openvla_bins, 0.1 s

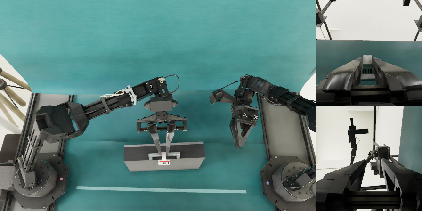R 257 116 813, -24 94 -25, 1 26 97, 24. L 16 138 768, 4 99 -15, -100 5 1, 13. Camera 1031, -2 -42 -91

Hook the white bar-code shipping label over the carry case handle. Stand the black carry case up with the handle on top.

128 128 128 128 128 128 103 128 127 130 127 129 128 1
